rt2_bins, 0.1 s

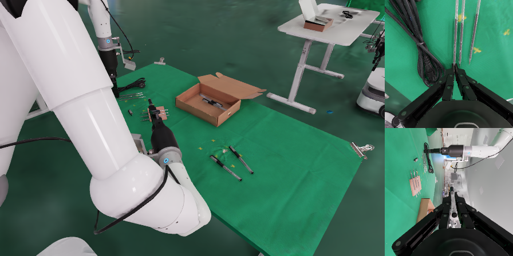R 294 -52 173, 50 87 0, 0 0 100, 8. L 397 355 13, -1 0 -100, -52 -86 0, 2. Camera -136 -627 663, 58 52 -63, 67 -74 0

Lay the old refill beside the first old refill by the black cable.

0 128 128 128 128 128 128 255 128 128 128 128 128 129 255
